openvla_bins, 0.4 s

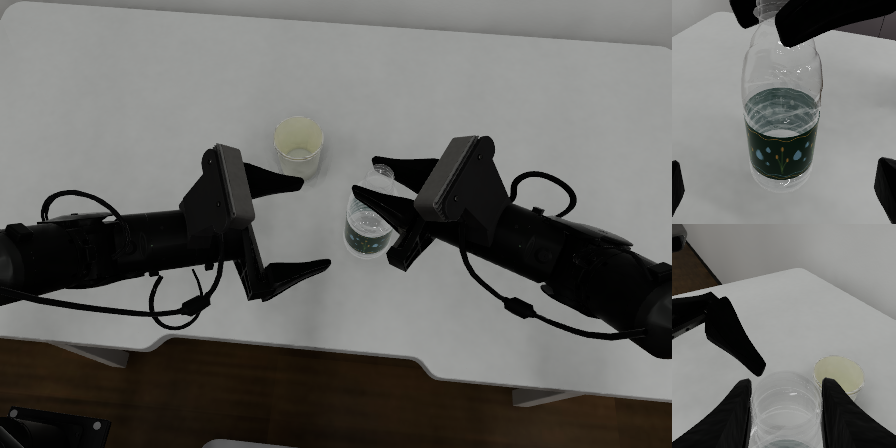R 40 -43 532, -78 -38 50, 57 -74 35, 33. L -35 0 562, 88 -11 46, 31 87 -39, 96. Camera 694, 0 -40 -92

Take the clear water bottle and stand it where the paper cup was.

128 128 128 128 128 128 72 156 123 141 127 127 126 218
